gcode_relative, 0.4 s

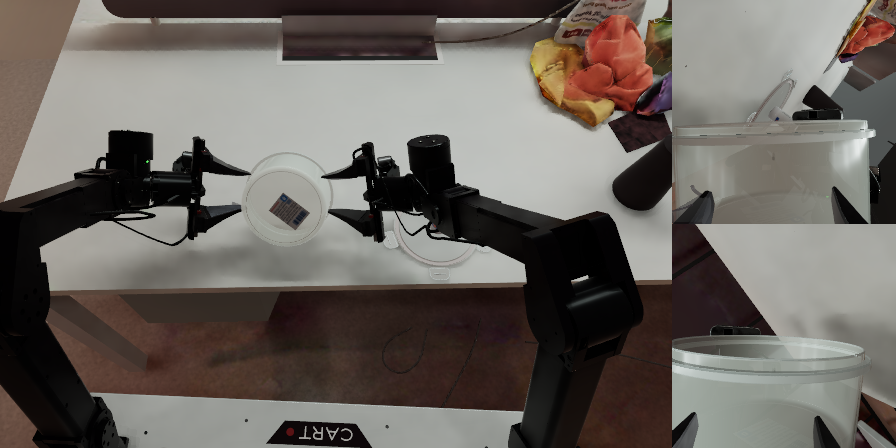R 409 -8 114, 19 91 -37, -61 -19 -77, 60. L 410 150 113, 28 -88 -38, 62 -14 77, 61. Camera -35 -19 793, 50 0 -87, 4 -100 2

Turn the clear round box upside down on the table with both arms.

T1 G91 G1 X1.6 Y0.5 Z-9.4 A-5.9 B13.5 C-6.1 S59.9
T2 G91 G1 X3.9 Y-0.2 Z-10.5 A5.2 B14.4 C4.0 S60.3
